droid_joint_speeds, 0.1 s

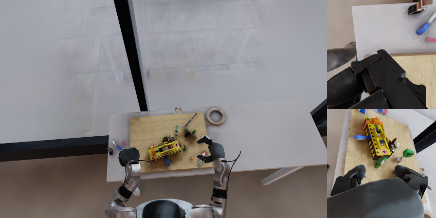R joints -4 -23 -18 -9 -21 2 26, 308 -181 149, 30 75 -59, 90 -2 43, 55, tips -14 43 129, -15 107 126, -47 34 57. L joints -16 28 -32 -22 106 36 -66, 277 160 97, -1 10 -100, 100 -1 -1, 23, tips 24 61 120, 28 91 124, 51 33 44. Camera -41 -21 1173, 49 0 -87, -3 -100 -2

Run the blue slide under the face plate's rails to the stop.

[0.00, 0.00, 0.00, 0.00, 0.00, 0.00, 0.00, 0.37, 0.000, 0.000, 0.000, 0.000, 0.000, 0.000, 0.000, 0.000, 0.000, 0.00, -0.19, -0.13, 0.23, 0.19, 0.10, 0.06, 0.69, 0.000, 0.000, 0.000, 0.000, 0.000, 0.000, 0.000, 0.000, 0.000]
